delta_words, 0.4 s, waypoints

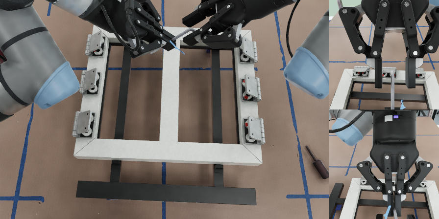R 53 417 310, -70 72 0, 0 0 100, 35. L 13 456 312, 70 71 0, 0 0 -100, 5. Camera 798, 1 94 35, 100 -1 0

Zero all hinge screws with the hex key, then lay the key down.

R left 8 down 38 away 1 tipleft 23 close 1 L left 1 up 21 near 1 tipright 27 close 5
